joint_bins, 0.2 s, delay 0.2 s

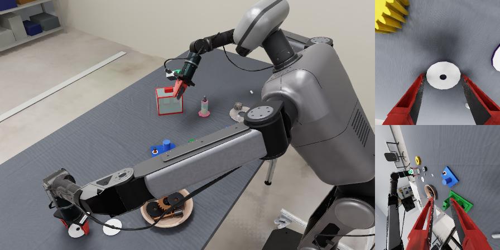R joints 34 143 -82 21 -46 55, 474 -66 212, 0 74 -67, -11 -67 -74, 32. L joints -19 129 -123 2 67 68, 476 536 12, 0 -1 -100, -97 -23 0, 62. Camera -140 808 906, 42 -66 -63, -84 -54 0

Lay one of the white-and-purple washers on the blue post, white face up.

128 128 128 128 128 128 93 125 126 132 128 131 126 62
